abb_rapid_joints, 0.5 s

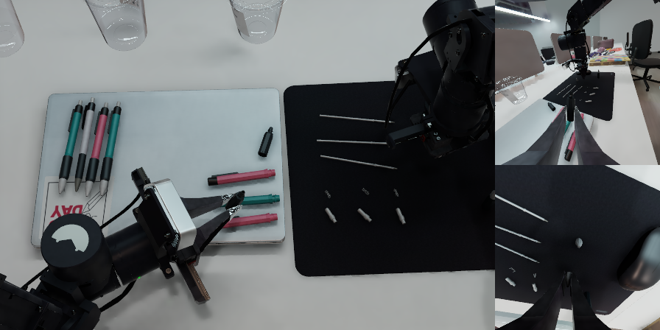R joints 9 123 102 -68 1 -9, 411 -234 36, -2 -1 -100, 31 -95 0, 9. L joints -27 104 23 78 35 12, 308 40 106, 47 -88 -6, -88 -46 -13, 12. Camera -3 4 849, 44 1 -90, -1 -100 -2
T_ROB_R: MoveAbsJ [9.1,122.6,102.5,-68.3,0.7,-8.8], vmax, fine, tool0;
T_ROB_R: g_MoveTo 9.0;
T_ROB_L: MoveAbsJ [-26.7,104.0,22.9,77.9,35.4,12.3], vmax, fine, tool0;
T_ROB_L: g_MoveTo 11.7;

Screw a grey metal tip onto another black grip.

T_ROB_R: MoveAbsJ [16.3,115.4,103.4,-72.5,-4.9,-55.7], vmax, fine, tool0;
T_ROB_R: g_MoveTo 0.0;
T_ROB_L: g_MoveTo 0.0;
